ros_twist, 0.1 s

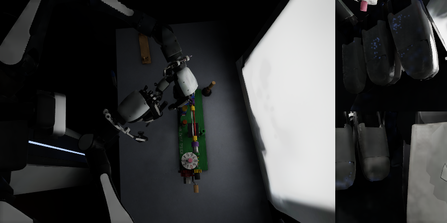R 337 82 214, 41 44 -80, -64 -48 -60, 7, tips 34 88 66, 35 55 71, 22 72 5, 35 72 -11, 51 70 -24. L 376 110 189, -70 -68 -22, 72 -65 -25, 36, tips 36 -102 73, 37 -40 74, 19 -71 12, 34 -70 -2, 41 -78 -26. Camera 358 -130 866, 3 29 -96, 99 -11 0

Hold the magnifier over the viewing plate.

right_twist: {linear: {x: 0.000, y: 0.000, z: 0.000}, angular: {x: 0.00, y: 0.00, z: 0.00}}
right_gripper: {position: 0.000}
right_thumb: {thumb_x: 0.000, thumb_y: 0.000, thumb_z: 0.000}
right_index: {index_x: 0.000, index_y: 0.000, index_z: 0.000}
right_middle: {middle_x: 0.000, middle_y: 0.000, middle_z: 0.000}
right_ring: {ring_x: 0.000, ring_y: 0.000, ring_z: 0.000}
right_little: {little_x: 0.000, little_y: 0.000, little_z: 0.000}
left_twist: {linear: {x: 0.004, y: 0.004, z: 0.005}, angular: {x: 0.00, y: 0.00, z: 0.00}}
left_gripper: {position: 0.032}
left_thumb: {thumb_x: 0.000, thumb_y: 0.000, thumb_z: 0.000}
left_index: {index_x: 0.000, index_y: 0.000, index_z: 0.000}
left_middle: {middle_x: 0.000, middle_y: 0.000, middle_z: 0.000}
left_ring: {ring_x: 0.000, ring_y: 0.000, ring_z: 0.000}
left_little: {little_x: 0.000, little_y: 0.000, little_z: 0.000}
